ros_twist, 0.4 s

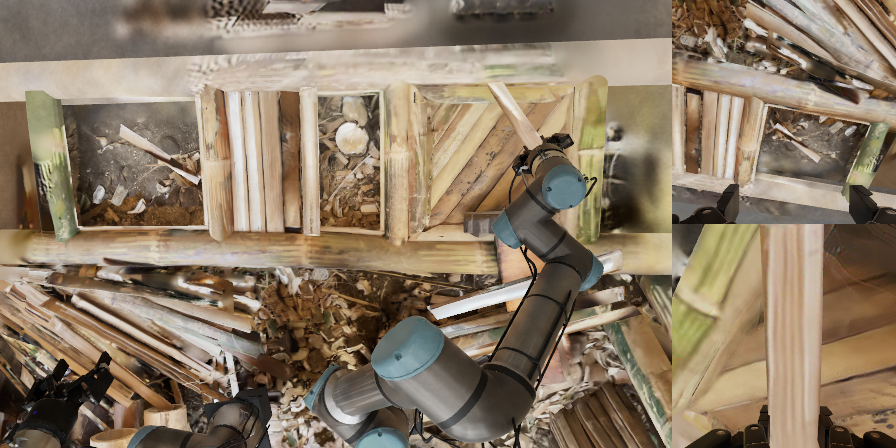R 587 -693 157, 30 -9 -95, -34 92 -19, 38. L 372 272 596, 48 0 -88, 0 100 0, 87. Camera 586 -403 1446, -7 17 -98, -21 -97 -15

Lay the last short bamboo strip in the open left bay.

right_twist: {linear: {x: 0.000, y: -0.001, z: 0.039}, angular: {x: 0.00, y: 0.00, z: 0.00}}
right_gripper: {position: 0.000}
left_twist: {linear: {x: 0.000, y: 0.000, z: 0.000}, angular: {x: 0.00, y: 0.00, z: 0.00}}
left_gripper: {position: 0.088}
